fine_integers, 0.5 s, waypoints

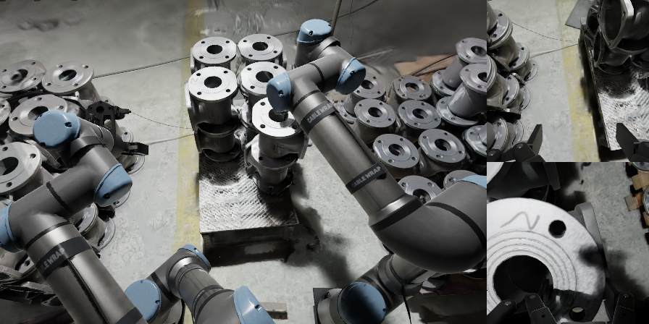R 522 -148 392, -1 0 -100, -24 -97 0, 67. L 370 356 423, 48 0 -88, -1 -100 -1, 88. Camera -99 9 1069, 56 2 -83, 1 -100 -1
52156,-14802,39248,-31173,3728,127,6736,36971,35609,42302,-30416,156,-7727,8751

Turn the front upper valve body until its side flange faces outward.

53650,-15617,39268,-31370,1254,149,7958,36988,35606,42335,-30409,204,-7758,8760
